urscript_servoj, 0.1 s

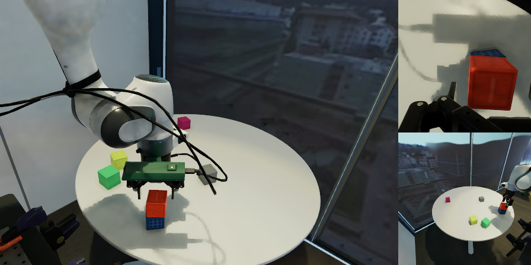R joints -20 19 8 -147 -8 167 -49, 440 -89 104, 0 1 -100, -70 71 0, 88. Camera 123 -460 578, 70 54 -47, 64 -77 8
servoj([-0.3573, 0.3234, 0.1321, -2.5582, -0.1388, 2.9147, -0.8487])
rq_move(1)

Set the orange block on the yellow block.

servoj([-0.3164, 0.3703, 0.0935, -2.5371, -0.1606, 2.9375, -0.7975])
